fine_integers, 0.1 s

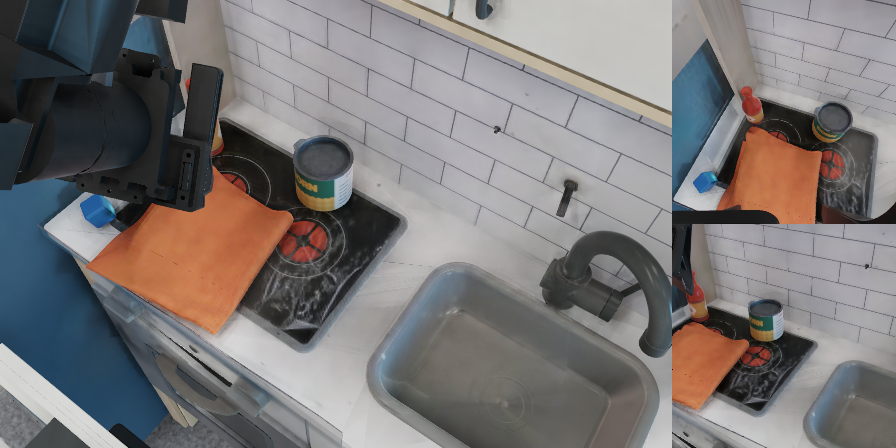R 304 31 225, 68 24 -69, 34 -94 1, 69. Camera 113 -278 638, 46 33 -82, 58 -81 0
30383,3090,22481,-27355,-4860,-11642,6944

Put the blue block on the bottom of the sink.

28850,5958,18960,-25510,-8221,-10960,6332
